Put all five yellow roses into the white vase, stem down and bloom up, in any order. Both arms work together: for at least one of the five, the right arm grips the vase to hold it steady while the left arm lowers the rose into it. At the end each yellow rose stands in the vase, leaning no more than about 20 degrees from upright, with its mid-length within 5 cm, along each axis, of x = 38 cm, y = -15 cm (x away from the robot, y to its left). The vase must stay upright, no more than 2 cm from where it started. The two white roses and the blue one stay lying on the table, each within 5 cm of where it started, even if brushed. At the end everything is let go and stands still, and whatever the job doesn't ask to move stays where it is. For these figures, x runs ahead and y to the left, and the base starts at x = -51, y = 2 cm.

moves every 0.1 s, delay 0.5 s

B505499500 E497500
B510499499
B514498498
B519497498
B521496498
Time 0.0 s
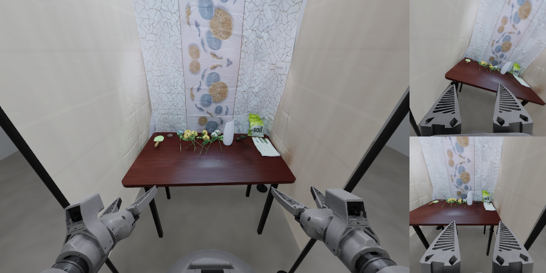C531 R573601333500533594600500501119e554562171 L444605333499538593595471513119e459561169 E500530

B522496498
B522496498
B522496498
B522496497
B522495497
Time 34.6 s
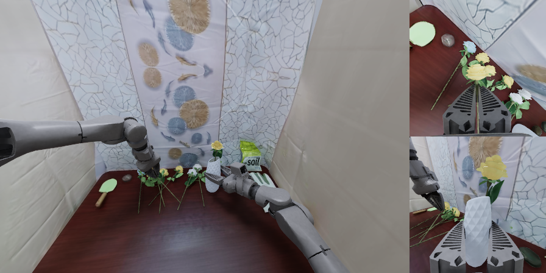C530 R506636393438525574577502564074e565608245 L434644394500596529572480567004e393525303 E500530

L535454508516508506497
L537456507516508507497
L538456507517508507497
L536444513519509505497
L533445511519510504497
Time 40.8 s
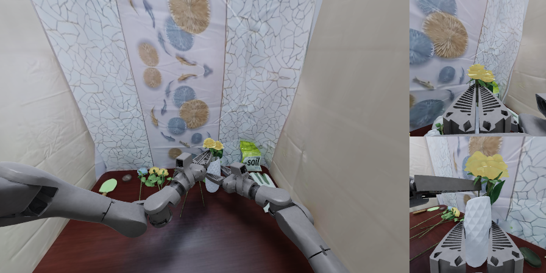C530 R506636393438525574577502564074e565608245 L505609398549500587586483452004e406555308 E500530

L500501499500500500513
hold
hold
hold
hold
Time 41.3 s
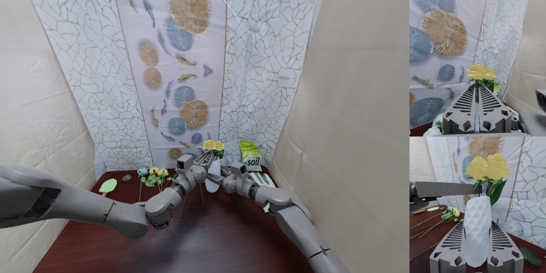C530 R506636393438525574577502564074e565608245 L506611398549501587586483452010e407556308 E500530

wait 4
L498500495
L496500491
L490501486
L485502481499499500500
L478507483494498501500
L474509486491497502500
L471510498488495504500e473479482
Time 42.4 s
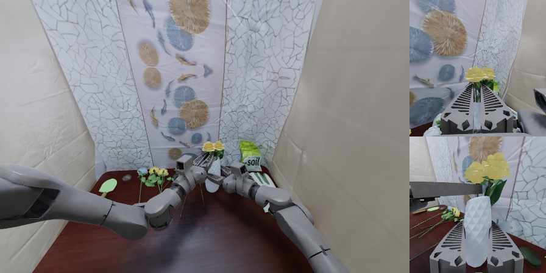C530 R506636393438525574577502564074e565608245 L506611396549501587586484452017e406556307 E500530

L470513506485494505500e474475482
L470515508484494505500
L471514510484494505500
L472513510483494505500
L473512510483495505500
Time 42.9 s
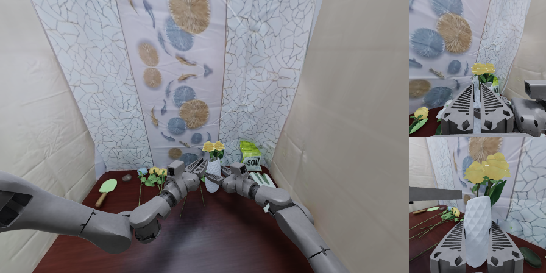C530 R506636393438525574577502564074e565608245 L497615388546510588588481456017e398552302 E500530

L473511511484495506500
L473510512484495506500
L473511511484494505505
L472511512484494505505
L472513511484494506500
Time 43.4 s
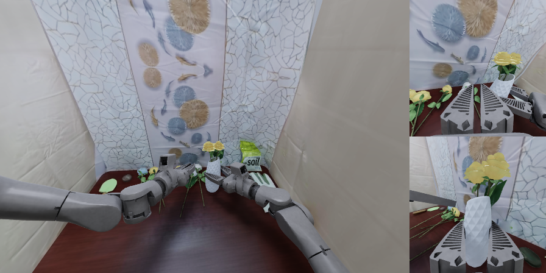C530 R506636393438525574577502564074e565608245 L481625391534541585594478473017e389539296 E500530

L472513512484494506500
L473513512483495505500
L473513512483495505500
L474512512484495505500e519492521
L474513511484494506500e523495524
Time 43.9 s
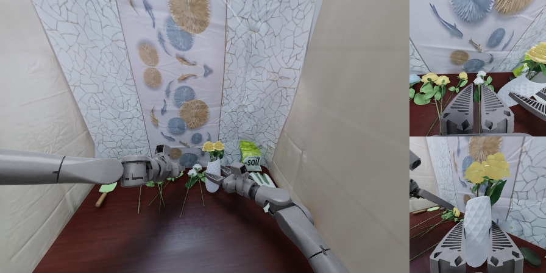C530 R506636393438525574577502564074e565608245 L467634394521568571598481490021e388526296 E500530

L484512503489497504500
L488510503491498503500
L486510504489496502500
L486507507490496502500
L493503505494498502500
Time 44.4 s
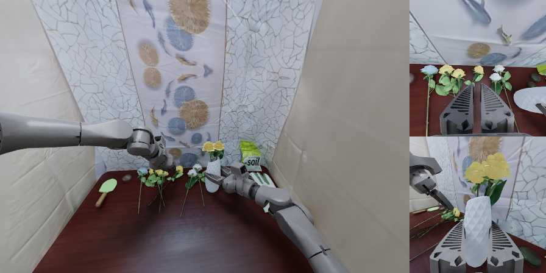C530 R506636393438525574577502564074e565608245 L453641399507587549599490505021e395519305 E500530

L495503504495499501500
L495504503495499501500
L495504503495498501500
L497504501495498500500
L497503501496499500500
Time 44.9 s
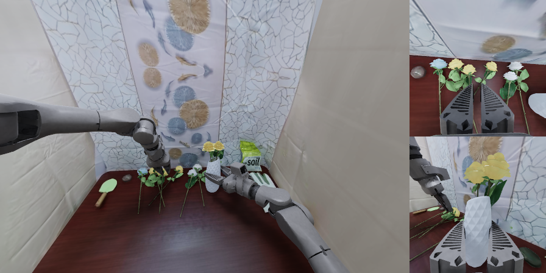C530 R506636393438525574577502564074e565608245 L444647400499595533599497512021e405519313 E500530

L499503500497499500500
L500503500497499500500e514497507
L499503500497499500500e516497508
L500498505498499500500
L502498504
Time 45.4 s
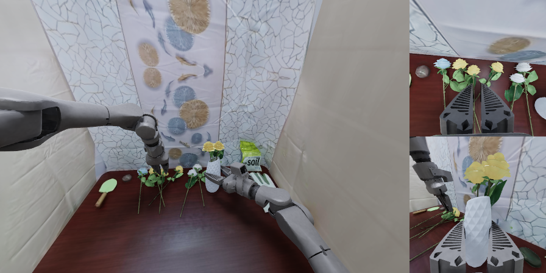C530 R506636393438525574577502564074e565608245 L441648401496597525599500515021e412519317 E500530

L503499501
L503500499
L503500499
L503500500
L503500500
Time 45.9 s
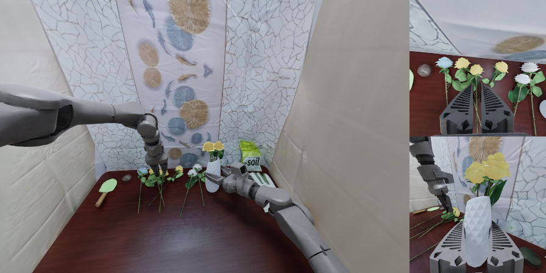C530 R506636393438525574577502564074e565608245 L438650401494598521599503516021e418519320 E500530

hold
hold
hold
hold
hold
L499505500
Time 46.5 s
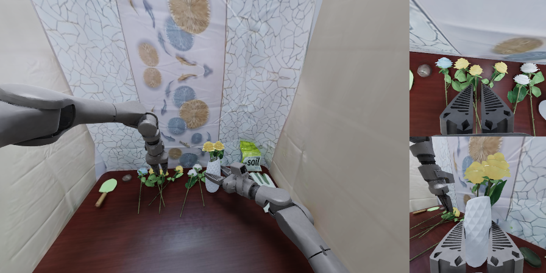C530 R506636393438525574577502564074e565608245 L439650402494598520599502516021e419519321 E500530

L498509500
L495516502
L494519504
L495517502
L497514501
L497512502
L498510502
L498508502
